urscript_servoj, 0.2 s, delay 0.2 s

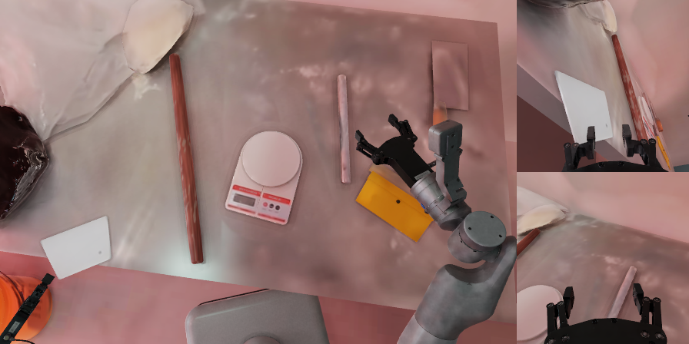R joints -4 9 34 -125 -3 49 51, 465 -326 210, 92 25 -29, 26 -97 -1, 70. L joints 22 23 -44 -86 -39 61 -69, 325 408 49, 79 -58 -19, -11 -44 89, 33. Camera 230 -39 877, 28 -6 -96, -20 -98 0
servoj([-0.0665, 0.1512, 0.5905, -2.1841, -0.0464, 0.8549, 0.8898]) # right
rq_move(0) # right
servoj([0.3759, 0.3957, -0.7766, -1.4979, -0.6874, 1.0638, -1.2009]) # left
rq_move(136) # left

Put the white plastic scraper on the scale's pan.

servoj([0.4194, 0.4258, -0.7210, -1.3244, -0.9048, 1.0984, -1.1831]) # left
rq_move(153) # left
